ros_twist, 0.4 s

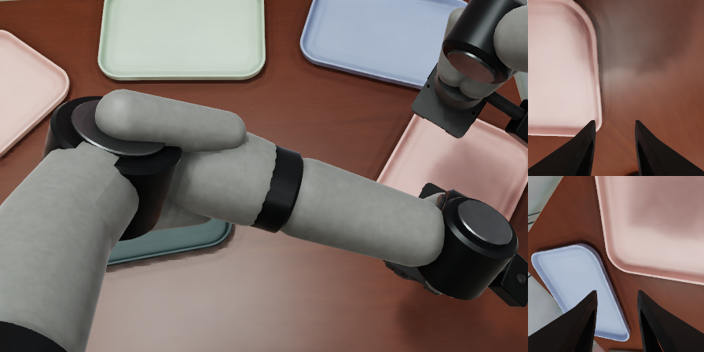R 469 -232 110, 36 -17 -92, -70 59 -39, 32. L 283 -155 73, 10 10 -99, -83 56 -2, 32. Camera 13 32 837, 45 -4 -89, -8 -100 0

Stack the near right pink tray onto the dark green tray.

right_twist: {linear: {x: 0.030, y: -0.026, z: -0.036}, angular: {x: -0.01, y: 0.08, z: 0.09}}
right_gripper: {position: 0.033}
left_twist: {linear: {x: 0.012, y: -0.028, z: 0.005}, angular: {x: 0.01, y: 0.00, z: -0.03}}
left_gripper: {position: 0.032}
